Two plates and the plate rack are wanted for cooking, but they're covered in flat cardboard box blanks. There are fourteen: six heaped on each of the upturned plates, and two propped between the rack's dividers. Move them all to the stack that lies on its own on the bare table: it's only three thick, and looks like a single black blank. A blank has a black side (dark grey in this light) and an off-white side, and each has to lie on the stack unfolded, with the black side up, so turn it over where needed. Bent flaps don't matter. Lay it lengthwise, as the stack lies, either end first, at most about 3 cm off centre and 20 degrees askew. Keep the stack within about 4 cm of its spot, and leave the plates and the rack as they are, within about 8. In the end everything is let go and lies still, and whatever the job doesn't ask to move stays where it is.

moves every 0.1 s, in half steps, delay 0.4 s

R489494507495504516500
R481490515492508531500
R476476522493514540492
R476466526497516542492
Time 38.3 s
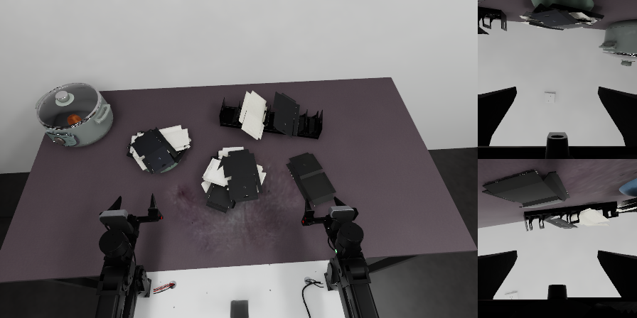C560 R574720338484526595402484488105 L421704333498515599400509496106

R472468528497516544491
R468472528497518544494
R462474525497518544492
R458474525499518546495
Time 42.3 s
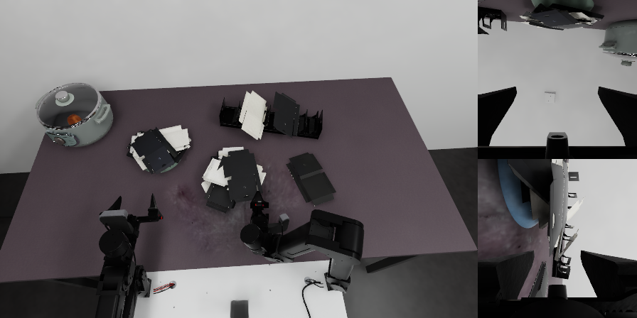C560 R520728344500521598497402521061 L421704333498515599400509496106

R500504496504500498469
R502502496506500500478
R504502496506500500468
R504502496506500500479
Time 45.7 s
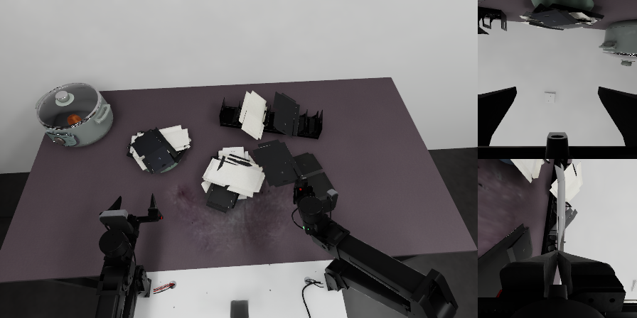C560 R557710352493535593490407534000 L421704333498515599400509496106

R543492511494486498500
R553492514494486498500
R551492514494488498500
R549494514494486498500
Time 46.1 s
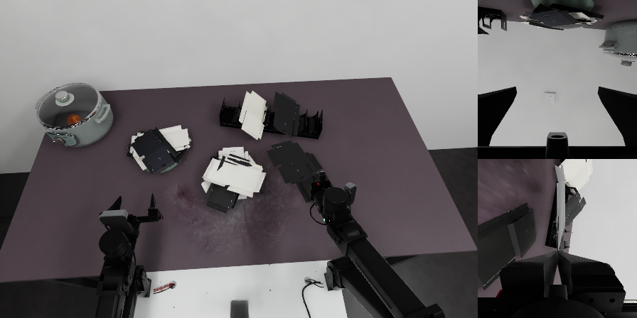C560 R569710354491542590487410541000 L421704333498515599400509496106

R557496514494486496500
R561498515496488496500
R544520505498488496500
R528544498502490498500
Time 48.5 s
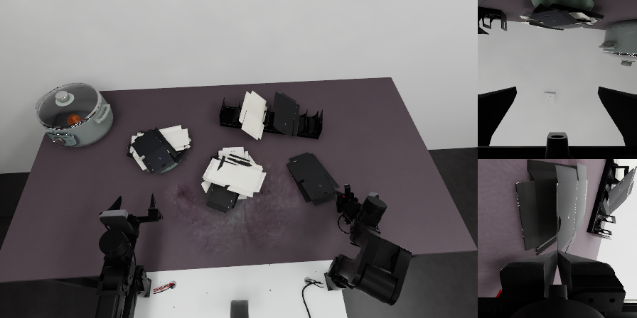C560 R594738351483553583482415550000 L421704333498515599400509496106

R498494502
R498494504
R500496502
hold
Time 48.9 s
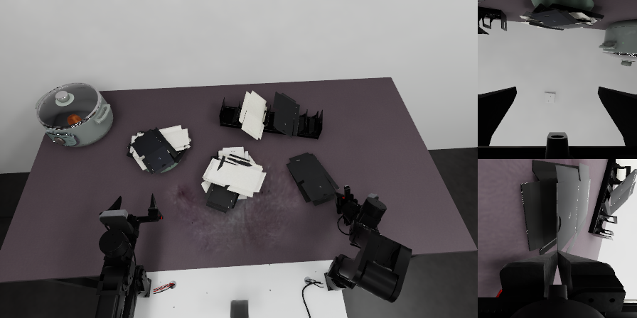C560 R594739351483552583482415550000 L421704333498515599400509496106

hold
hold
hold
R500500500500500500540
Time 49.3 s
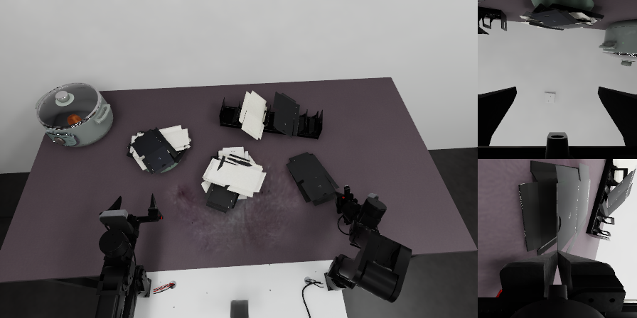C560 R594738351482551584481414548000 L421704333498515599400509496106

R498502500500500500540
R507500481500500500533
R515496467500502500513
R510498469
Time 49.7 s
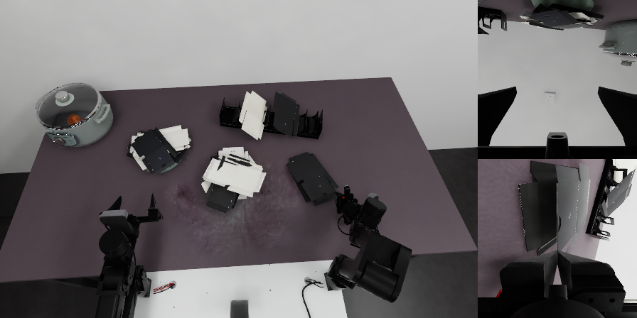C560 R594738351482551584481414548011 L421704333498515599400509496106

R502476474
R502448476
R499460484
R495494490496498504500
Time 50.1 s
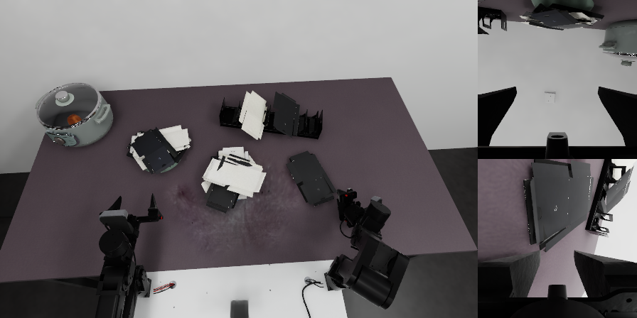C560 R596737347484550585482414547044 L421704333498515599400509496106

R494508494
hold
hold
hold
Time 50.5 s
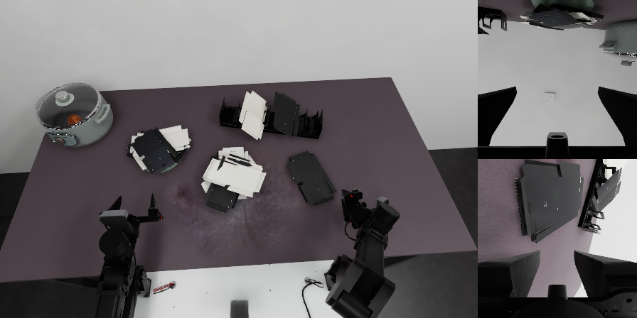C560 R597730344483550585482414547043 L421704333498515599400509496106

R470492498502498502516
R442484496506498504516
R428482495505500508509
R460492497501504508500
R462494497501504508500
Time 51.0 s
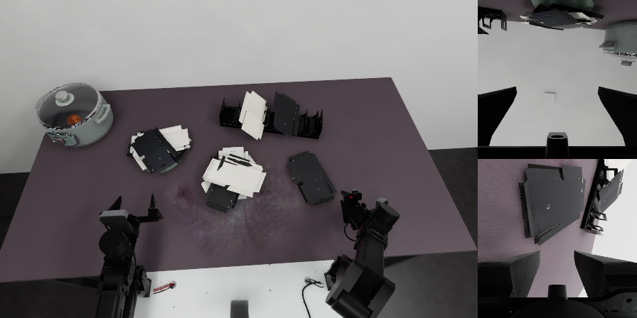C560 R595730344482550585481414546050 L421704333498515599400509496106

R446492496503504508500
R438488495505502508500
R442490496505506510500
R440492496505506510500
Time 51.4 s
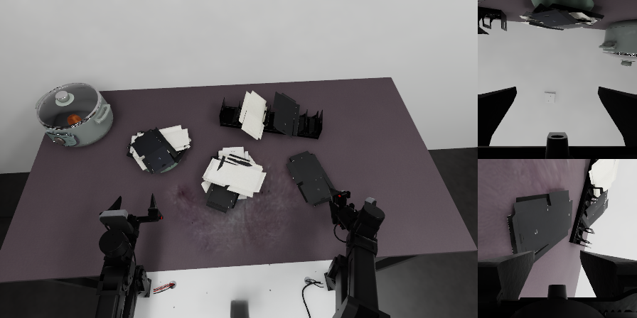C560 R581727343478545586482411542059 L421704333498515599400509496106

R460492499505506508500
R460490501507508509500
R446488500509506509500
R460488501508506507500
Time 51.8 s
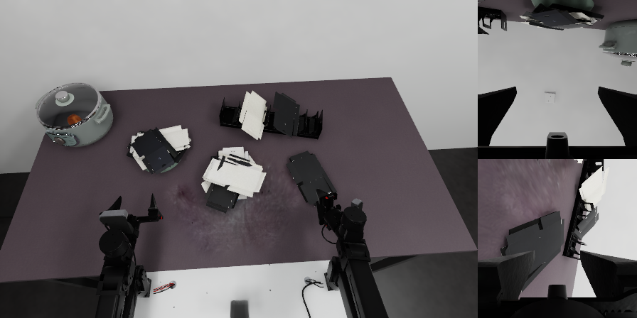C560 R567725341473541587485409538059 L421704333498515599400509496106

R462486503509508509500
R446490500511506511500
R450488500511504511500
R450484502511506511500
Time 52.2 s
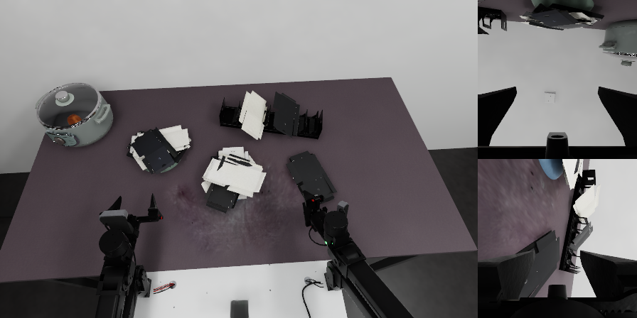C560 R558724341471537588487407535059 L421704333498515599400509496106

R440488501511504511500
R454486501511504511500
R454482503513506515500
R440490501511504513500
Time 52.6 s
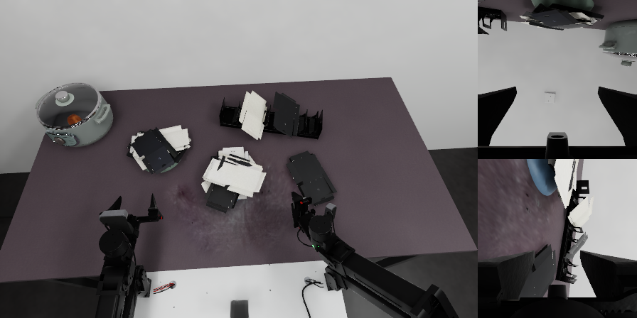C560 R547724340469532590489405531059 L421704333498515599400509496106

R454490501509504511500
R456490501511504513500
R450500498509504511500
R450500498507502513500
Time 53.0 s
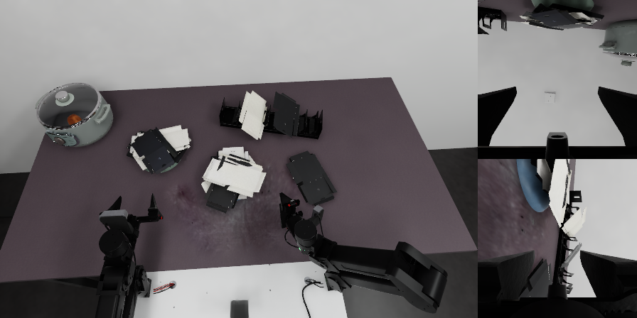C560 R535726339467528590491404526059 L421704333498515599400509496106

R462498499507504513500
R470504498505504508500
R474504496504502506500
R480504499
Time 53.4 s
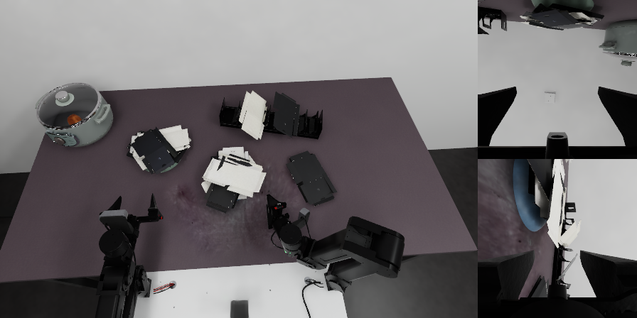C560 R525725338465521591497402521059 L421704333498515599400509496106

R486506499502502502500
R490508499
R490506497502504502500
R490506497
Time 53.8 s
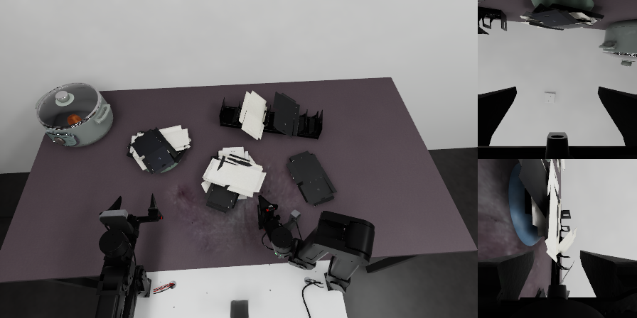C560 R519726338464517592501402518059 L421704333498515599400509496106

R492508499502502500500
R494508500
R498504500
R502504500
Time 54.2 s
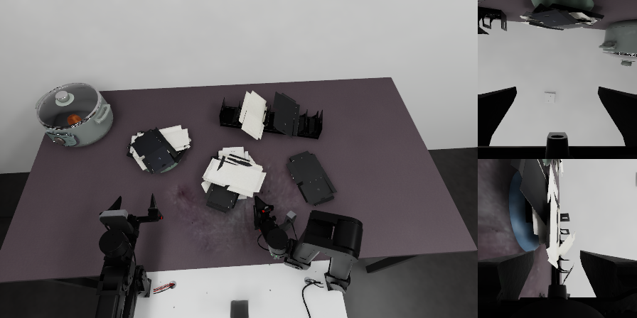C560 R516727337464515592502401517059 L421704333498515599400509496106

R506506500
R506504498
R504506498
R506506500
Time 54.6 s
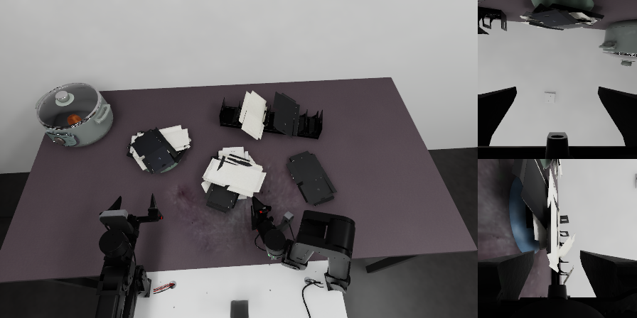C560 R515727337464514592503401516059 L421704333498515599400509496106

R504504500
R502504500
R502502498
R502502500
hold
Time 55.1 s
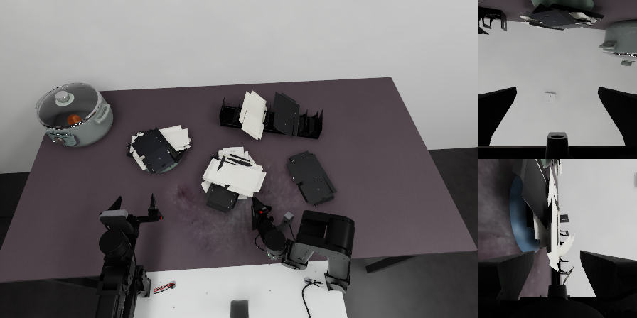C560 R515727337465514592503401516059 L421704333498515599400509496106

hold
hold
R499498518
R499498538
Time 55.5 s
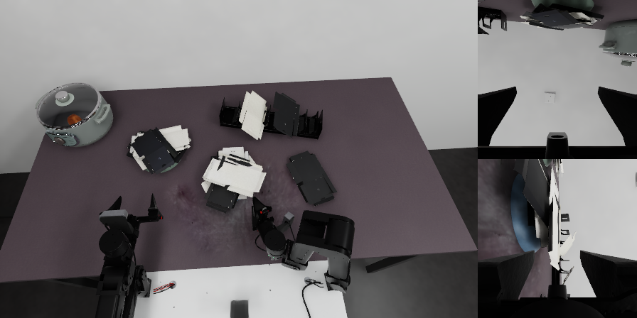C560 R515727337465514593502401516059 L421704333498515599400509496106

R496500548
R495502546
R494502528
R495502510
R494502500496498502481
R492504495492498503481
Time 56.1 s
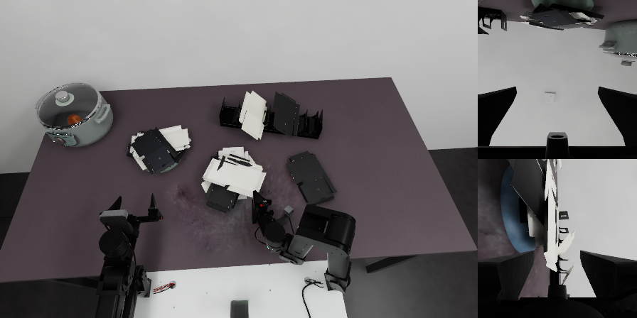C560 R515727345466514593503401516059 L421704333498515599400509496106

R492504495490498505469
R492504495489498507479
R494504496489500507469
R494502496489500507479
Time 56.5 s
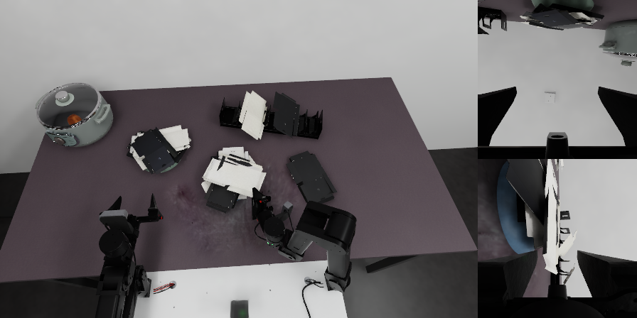C560 R515728347465517592502402519037 L421704333498515599400509496106

R496500498492500505492
hold
R496482500
R494464502
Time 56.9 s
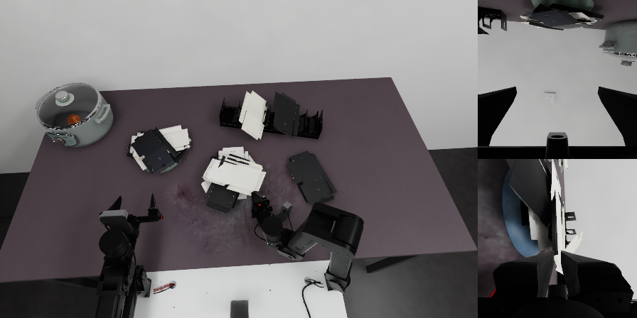C560 R515729346465521591504403524001 L421704333498515599400509496106

R494456502
R498460500
R500478500
R498492500
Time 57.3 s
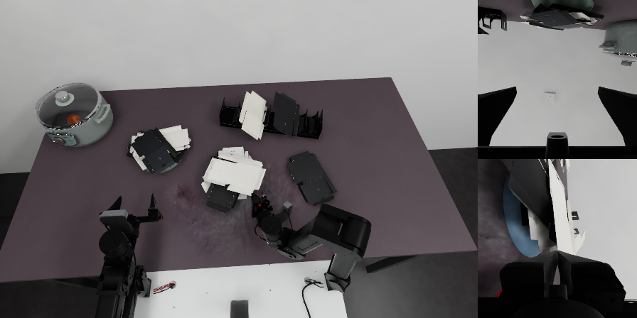C560 R514725346465522591505404526000 L421704333498515599400509496106

hold
R498494500
R498494502
R498494502
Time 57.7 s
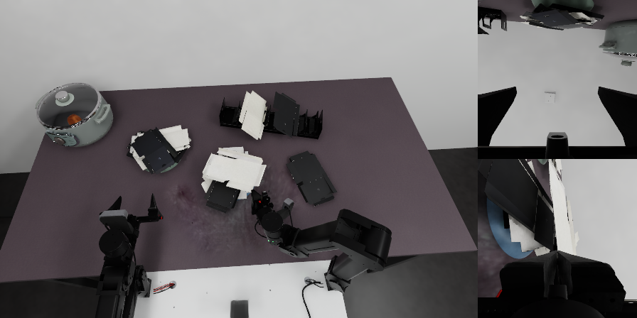C560 R514721346465523591504404526000 L421704333498515599400509496106

R498494502
R498496500
hold
hold
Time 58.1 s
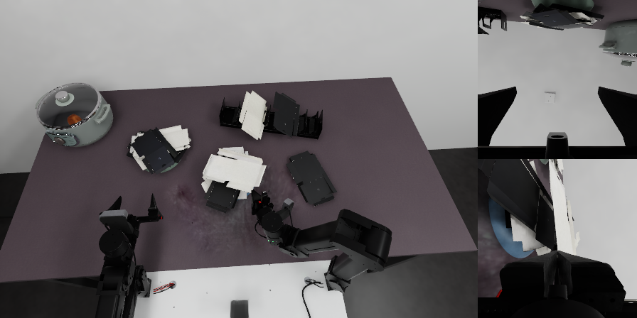C560 R514721346465523591505404527000 L421704333498515599400509496106

hold
R512476505491502511500
R523456508480504521500
R536456507472506524500
R542472501466504524500
R546486499464504523500
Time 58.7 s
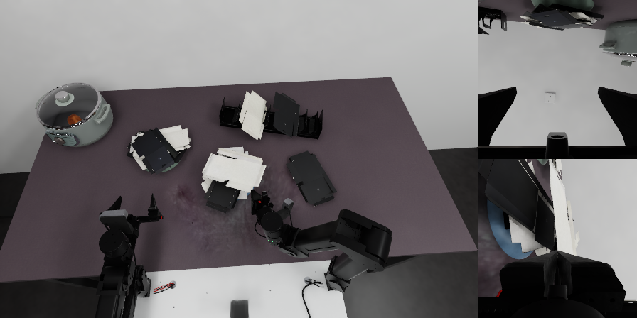C560 R514719346464523590508404528000 L421704333498515599400509496106

R544492499464504525500
R542498499464504525500
R542498497464506527500
R542496497464506529500
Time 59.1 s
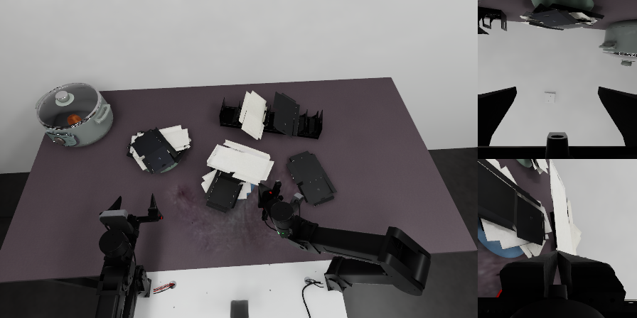C560 R522709347463531588527413542000 L421704333498515599400509496106

R540496497466506530500
R538496497466504530500
R538496497466504530500
R538496497466504530500
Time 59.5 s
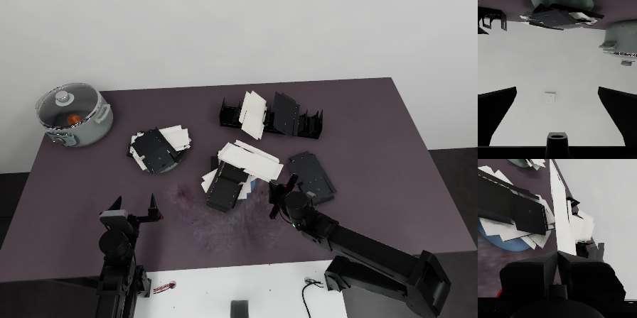C560 R531706348461542582544431557000 L421704333498515599400509496106

R536498495466504530500
R536498495466504530500
R536494495466504530500
R535494493466504532500
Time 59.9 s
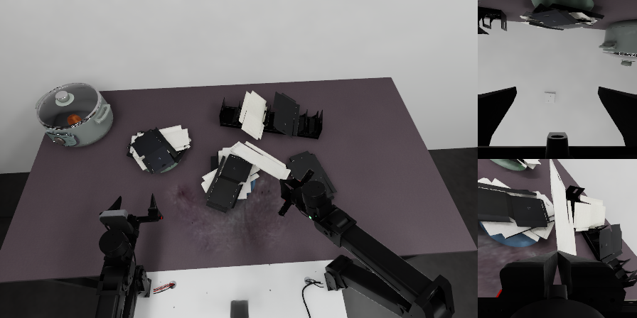C560 R539705349456550574559453566000 L421704333498515599400509496106

R535496493466504532500
R533498492466504532500
R533496492468504532500
R533496492468504532500
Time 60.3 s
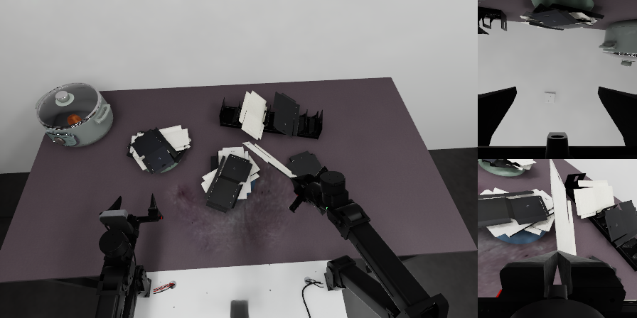C560 R548703349450556566569479569000 L421704333498515599400509496106

R533496492468504532500
R533496492468502532500
R533494492467502534500
R533494492467502534500
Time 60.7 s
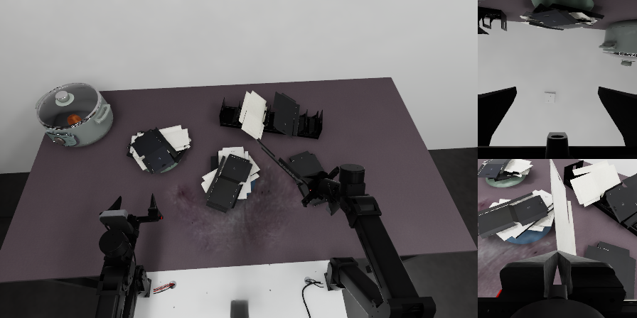C560 R557702349442558557574510566000 L421704333498515599400509496106

R531496490467504534500
R531496490467504534500
R533496492467504534500
R533496492469504536500
